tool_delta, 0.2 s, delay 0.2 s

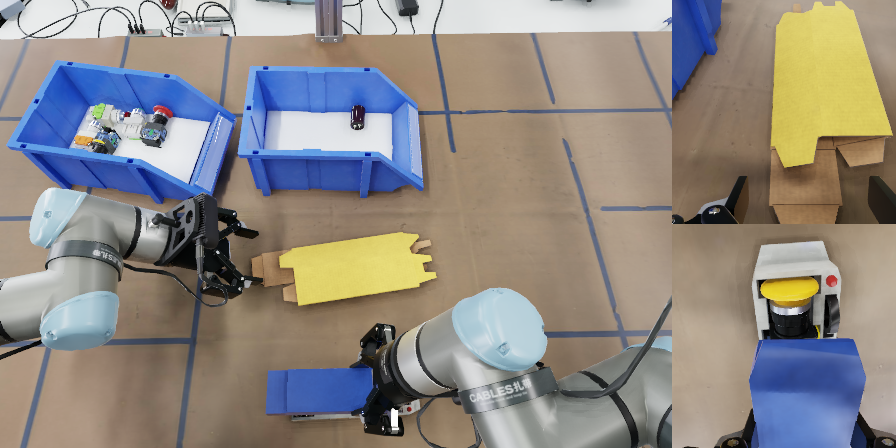R 33 695 71, -40 91 -9, 1 -9 -100, 60. L -132 714 284, 70 70 11, 15 0 -99, 83. Camera 771, 0 90 44, 100 0 0

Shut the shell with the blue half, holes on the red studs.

R503504499507501493481 L500500500500500500501
